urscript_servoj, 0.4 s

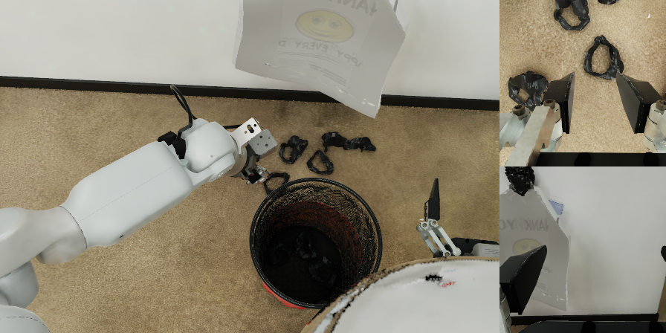R joints -108 89 30 135 -2 16 4, 347 -232 508, 100 -7 5, -7 -100 2, 98. L joints 9 -59 45 -74 -41 43 11, 501 54 126, 24 -33 -91, -82 -57 -1, 40. Camera 115 65 1180, 34 1 -94, 4 -100 0
servoj([-1.8818, 1.5616, 0.5150, 2.3582, -0.0269, 0.2732, 0.0785]) # right
rq_move(0) # right
servoj([0.1501, -1.0332, 0.7935, -1.3002, -0.7120, 0.7434, 0.1942]) # left
rq_move(151) # left

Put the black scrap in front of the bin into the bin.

servoj([-0.1506, -1.2328, 1.2587, -1.0316, -0.9825, 0.7451, 0.2427]) # left
rq_move(152) # left
